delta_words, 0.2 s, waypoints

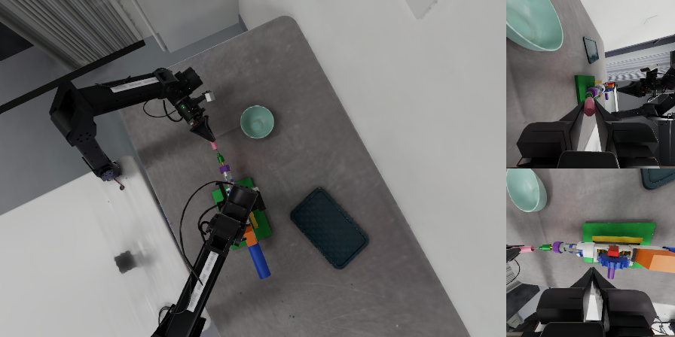R -66 759 -27, -7 98 21, 35 22 -91, 0. L -137 806 187, 60 34 -72, 4 -92 -40, 15. Camera 936, 0 99 11, 100 0 0

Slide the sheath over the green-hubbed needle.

R right 0 L right 3 down 1 near 6 tipright 1 close 15
